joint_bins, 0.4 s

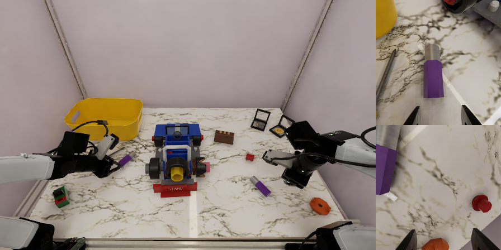R joints 17 66 45 -54 10 -38, 222 -369 87, 29 -11 -95, 75 -59 29, 55. L joints -13 74 27 -1 18 15, 297 285 53, 56 -43 -71, -58 -81 3, 44. Camera -161 -1 647, 76 0 -65, 0 -100 1

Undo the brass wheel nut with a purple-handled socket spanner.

137 85 97 139 103 175 150 128 128 127 129 127 129 118
